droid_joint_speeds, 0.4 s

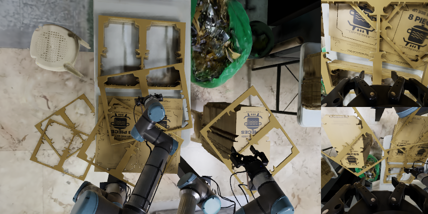R joints 46 -128 110 -94 -69 -41, 374 -318 1181, 50 1 -87, -1 100 1, 88. L joints 56 -71 105 -134 -81 -44, 601 75 854, 23 5 -97, -19 98 0, 88. Camera 604 196 2089, -5 -16 -99, 0 -99 16

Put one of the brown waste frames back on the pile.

[0.00, 0.00, 0.00, 0.00, 0.00, 0.00, 0.00, -0.01, 0.05, 0.07, -0.15, 0.01, 0.02, 0.21]
